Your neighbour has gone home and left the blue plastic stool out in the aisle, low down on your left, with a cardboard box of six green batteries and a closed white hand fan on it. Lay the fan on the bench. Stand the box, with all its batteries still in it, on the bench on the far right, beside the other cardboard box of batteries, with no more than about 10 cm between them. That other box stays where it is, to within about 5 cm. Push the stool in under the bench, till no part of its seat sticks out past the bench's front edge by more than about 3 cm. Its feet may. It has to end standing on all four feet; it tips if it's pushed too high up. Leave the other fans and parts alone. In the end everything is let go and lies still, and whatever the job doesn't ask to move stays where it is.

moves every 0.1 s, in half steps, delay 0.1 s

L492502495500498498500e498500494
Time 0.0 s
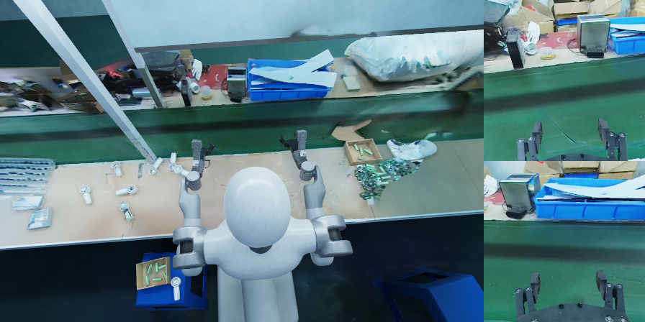C563 R554763425481526595598501519071e575760283 L441765415505526596600501494071e438761273

L467510481500490494500e498500478
L431520457501478490500e496498454
L399532432501468488500e493494429
L371540404499458486500e491488411
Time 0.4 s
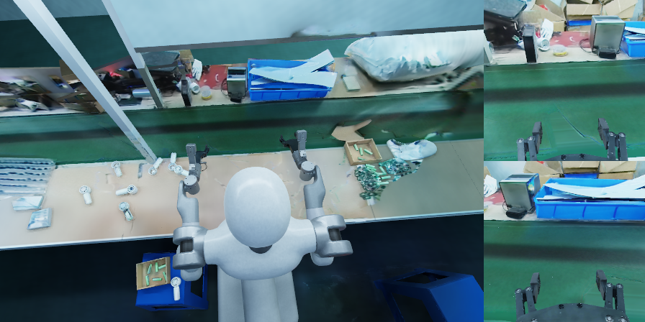C563 R554763425481526595598501519071e575760283 L431767409496525597600495505071e438761266

L347546376497450484500e488478397
L333546349495442484500e487466387
L325544320493436483500e485452381
L331536299491436483500e483438378
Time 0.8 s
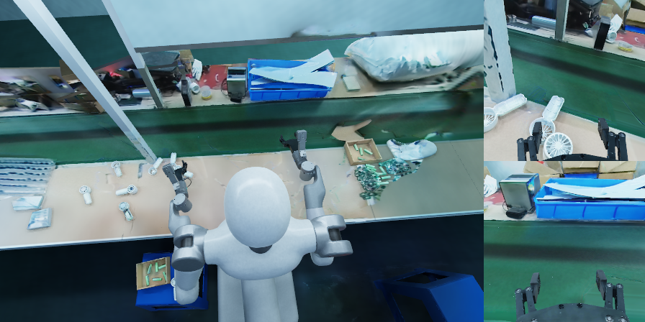C563 R554763425481526595598501519071e575760283 L399776383463529588588482543071e435755246

L340528281489434485500e483424382
L359516273487434489500e482414392
L385506275483436489500e481406404
L412498285483440489500e480402418
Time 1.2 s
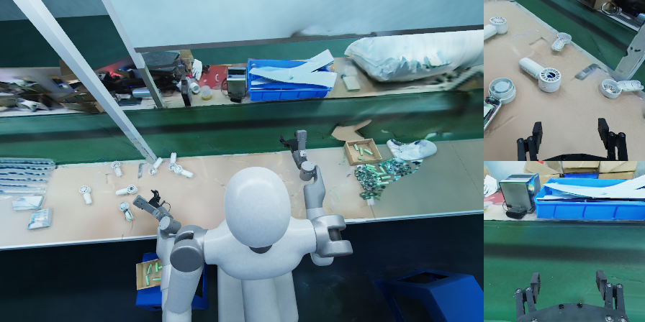C563 R554763425481526595598501519071e575760283 L367781338430541558554478581071e432740224

L437490303483446489500e481402432
L459488324483452489500e484406447
L477482354485460491500e485416461
L491484383486468493500e486430473
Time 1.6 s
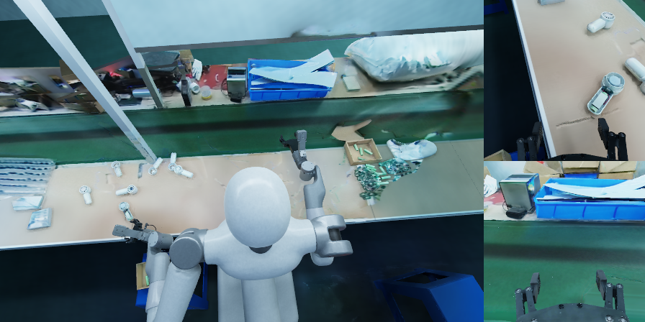C563 R554763425481526595598501519071e575760283 L356780302418552526520484597071e429723212

L496488417488478495500e489448483
L499492454492488495500e493470491
L499494482e496488498
L500496498
